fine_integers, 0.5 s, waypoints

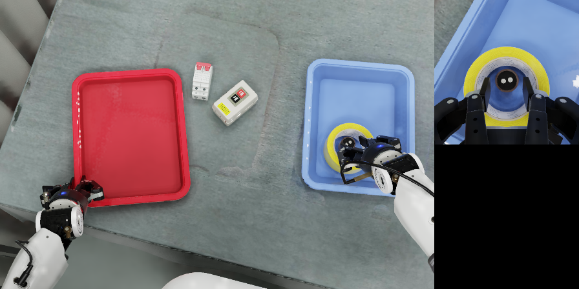R 496 -212 70, 44 30 -84, 57 -82 0, 42. L 272 368 40, 54 21 -82, -36 93 0, 21. Camera 118 9 1237, 25 6 -97, 24 -97 0
49562,-21179,7044,-27385,-8541,-7960,4227,27197,36816,4003,-4679,24885,1434,2141

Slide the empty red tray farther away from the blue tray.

48204,-23300,10871,-27395,-8483,-8026,4207,39653,44358,4743,-2524,25005,756,0
